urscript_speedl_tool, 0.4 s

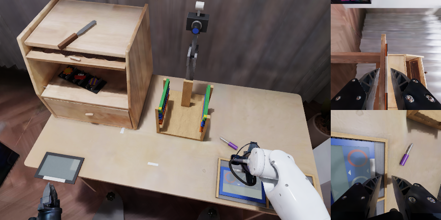R 314 805 293, 7 94 33, 18 -34 92, 25. L -445 859 214, -28 1 96, 0 -100 1, 23. Camera 861, 0 83 56, 100 0 0

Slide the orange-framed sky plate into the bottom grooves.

speedl(in_tool([0.000, 0.000, 0.000, 0.00, 0.00, 0.00]), a=5) # right
rq_move(184) # right
speedl(in_tool([-0.031, 0.003, 0.067, 0.00, -0.02, 0.00]), a=5) # left
rq_move(183) # left
